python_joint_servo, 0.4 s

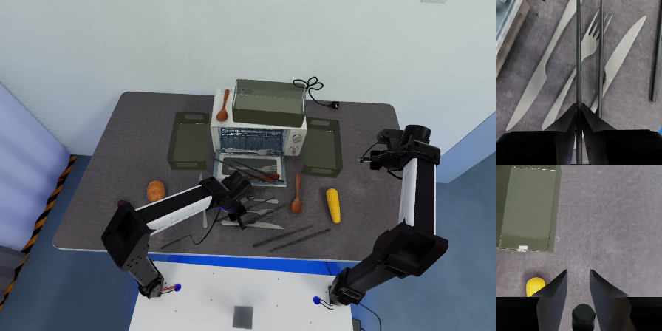R joints -20 96 93 -59 -10 -18, 390 -421 208, 49 0 -87, -2 -100 0, 24. L joints -44 97 66 -41 6 18, 250 34 68, 14 -29 -95, -89 -45 1, 6. Camera -90 8 939, 52 0 -85, 4 -100 2
right.servo_j([-0.358, 1.673, 1.617, -1.023, -0.167, -0.313])
right.gripper.move(0.024)
left.servo_j([-0.774, 1.691, 1.150, -0.723, 0.102, 0.319])
left.gripper.move(0.006)

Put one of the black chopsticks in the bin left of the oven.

left.servo_j([-0.677, 1.630, 1.161, -0.800, 0.088, 0.316])
left.gripper.move(0.000)
